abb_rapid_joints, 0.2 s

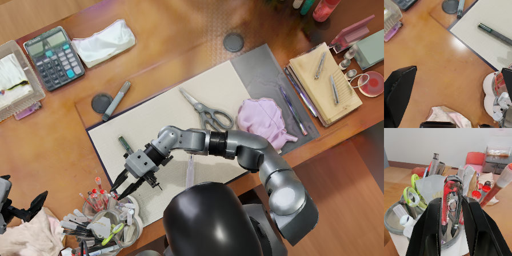R joints -61 -11 53 18 37 -1 54, 184 165 145, -36 93 -6, 93 36 -2, 17. L joints -124 110 -99 17 -50 30 -80, 264 315 231, 45 -48 -75, -73 -68 0, 81. Camera 107 15 944, 18 -8 -98, -42 -91 0
T_ROB_R: MoveAbsJ [-60.9,-10.6,52.5,17.7,37.2,-0.6,54.3], vmax, fine, tool0;
T_ROB_R: g_MoveTo 17.1;
T_ROB_L: MoveAbsJ [-123.7,110.2,-99.3,17.4,-49.9,29.8,-80.3], vmax, fine, tool0;
T_ROB_L: g_MoveTo 80.8;

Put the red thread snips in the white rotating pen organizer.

T_ROB_R: MoveAbsJ [-59.9,-8.4,53.8,23.4,35.1,-5.3,56.4], vmax, fine, tool0;
T_ROB_R: g_MoveTo 0.0;
T_ROB_L: g_MoveTo 81.8;
